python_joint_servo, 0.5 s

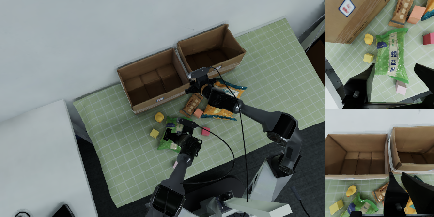R joints 36 115 -90 -39 36 58, 484 -66 199, 69 4 -73, 4 -100 -2, 23. L joints -46 98 -56 25 43 -25, 279 94 115, 34 4 -94, -59 -77 -25, 100. Camera 94 238 1312, 27 -10 -96, -37 -93 0
right.servo_j([0.631, 1.999, -1.566, -0.681, 0.628, 1.014])
right.gripper.move(0.023)
left.servo_j([-0.798, 1.705, -0.986, 0.440, 0.745, -0.437])
left.gripper.move(0.100)

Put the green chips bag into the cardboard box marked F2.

right.servo_j([0.641, 2.038, -1.615, -0.705, 0.650, 1.041])
right.gripper.move(0.022)
left.servo_j([-0.812, 1.740, -1.020, 0.448, 0.766, -0.448])
